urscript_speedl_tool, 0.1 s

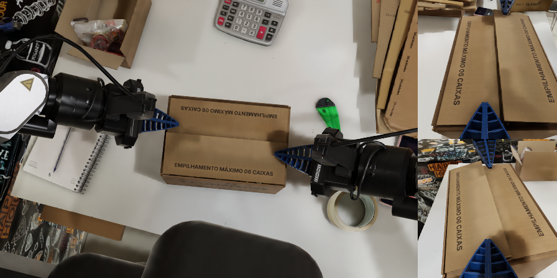R 135 950 157, -84 50 22, 26 0 97, 0. L -71 961 220, 86 50 -7, -8 0 -100, 0. Camera 1122, 0 98 19, 100 0 0

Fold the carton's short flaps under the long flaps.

speedl(in_tool([-0.013, 0.001, 0.007, 0.00, 0.00, 0.00]), a=5) # right
rq_move(255) # right
speedl(in_tool([0.000, 0.000, 0.000, 0.00, 0.00, 0.00]), a=5) # left
rq_move(255) # left
